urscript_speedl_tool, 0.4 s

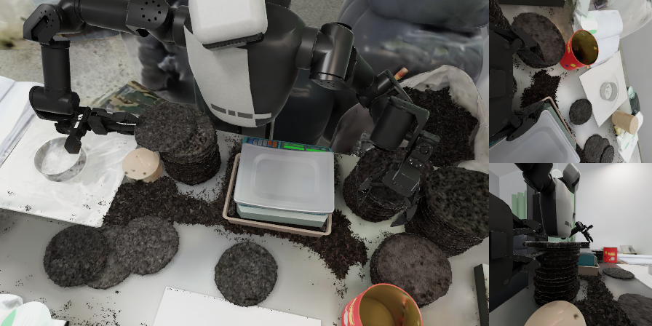R -357 900 718, 100 3 -9, -3 100 0, 33. L 363 891 375, -34 84 -42, -79 -1 61, 92. Camera 1137, 0 85 53, 100 0 0

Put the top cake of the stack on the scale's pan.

speedl(in_tool([0.018, -0.027, -0.007, -0.01, -0.01, 0.02]), a=5) # right
rq_move(246) # right
speedl(in_tool([0.000, 0.000, 0.000, 0.00, 0.00, 0.00]), a=5) # left
rq_move(0) # left
